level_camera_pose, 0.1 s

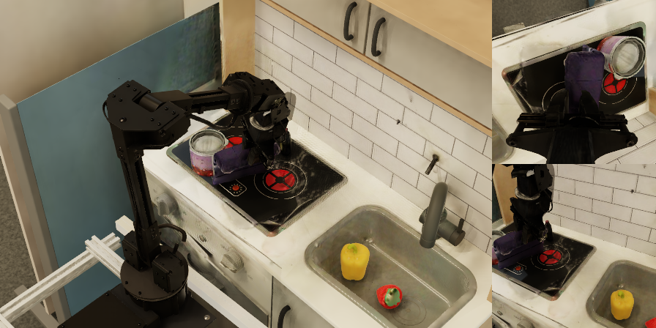R 10 934 975, -13 97 22, -43 -26 87, 11. Camera 1103, 0 70 71, 100 0 0
R502734494487597522457474587011

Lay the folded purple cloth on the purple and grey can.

R503732494488596524457473586000
